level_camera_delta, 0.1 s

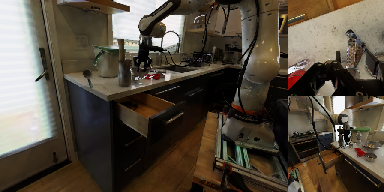R -9 180 983, -8 100 -4, -89 -9 -46, 44. Camera 267, 2 35 94, 100 -6 0

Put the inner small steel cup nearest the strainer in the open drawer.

R500499505500501499500
